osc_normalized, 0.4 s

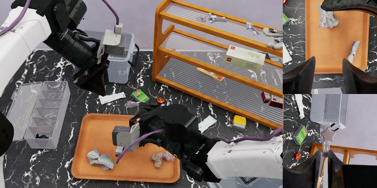R 336 -4 157, 71 66 -25, 31 2 95, 11. L 342 93 232, -8 -68 -73, -100 4 7, 39. Camera -115 -3 734, 65 0 -76, 1 -100 0

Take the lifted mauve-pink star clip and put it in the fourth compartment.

[-0.003, 0.029, -0.041, -0.032, -0.011, 0.015, 0.87, 0.000, 0.000, 0.000, 0.000, 0.000, 0.000, 0.12]
